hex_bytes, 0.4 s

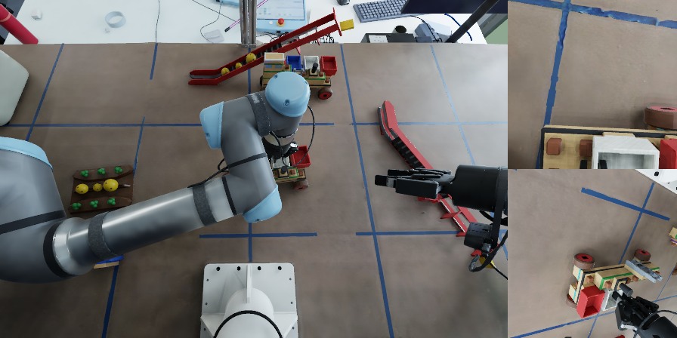R 291 441 132, -64 69 33, -77 -55 -34, 72. L 62 609 238, 0 100 0, 99 0 13, 13. Camera 699, 1 95 32, 100 -1 0

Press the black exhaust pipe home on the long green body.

8008008008008008002F97FB7FC6EF800800800BA2
